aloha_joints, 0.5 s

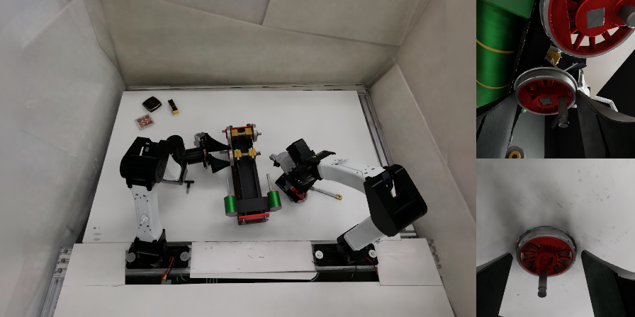R joints 29 89 46 -33 -4 -16, 228 -178 23, 18 18 -97, 71 -70 0, 81. L joints -10 121 40 76 67 -108, 326 79 123, 22 -97 -4, 38 5 92, 66. Camera -178 44 953, 51 0 -86, -1 -100 0
[-0.178, 2.106, 0.691, 1.331, 1.174, -1.890, 0.69, 0.506, 1.553, 0.804, -0.571, -0.071, -0.276, 0.85]

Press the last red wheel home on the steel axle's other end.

[-0.178, 2.106, 0.691, 1.331, 1.174, -1.890, 0.54, 0.504, 1.557, 0.801, -0.568, -0.073, -0.277, 0.53]
